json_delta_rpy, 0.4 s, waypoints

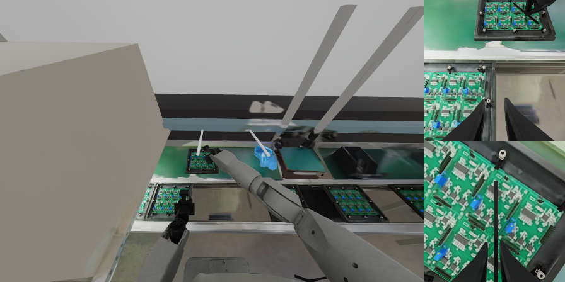R 747 71 40, 43 25 -87, 56 -83 4, 14. L 419 189 104, 81 0 -58, 0 -100 0, 25. Base. Camera 159 58 827, 72 -1 -70, 0 -100 1

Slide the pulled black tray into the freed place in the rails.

{"right": {"position": {"x": -24.4, "y": -19.4, "z": 31.0}, "rotation": {"roll": 1.5, "pitch": -2.3, "yaw": -4.5}}, "left": {"position": {"x": 0.1, "y": 0.9, "z": -0.8}, "rotation": {"roll": -0.2, "pitch": 0.0, "yaw": 0.0}, "grip": 0.29}}
